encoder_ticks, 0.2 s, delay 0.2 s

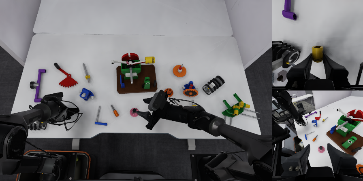R joints 36 83 -28 -69 -28 54, 220 -34 145, 31 77 -56, 88 -45 -13, 55. L joints -5 93 -25 34 30 -58, 204 344 22, 8 28 -96, 35 -91 -24, 31. Camera -1 3 849, 39 -1 -92, 1 -100 2
2453,2992,1730,1264,1731,2660,55,1990,3102,1759,2440,2385,1393,31

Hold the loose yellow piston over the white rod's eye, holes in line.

2453,2992,1730,1263,1732,2660,56,1987,3042,1742,2380,2446,1471,0
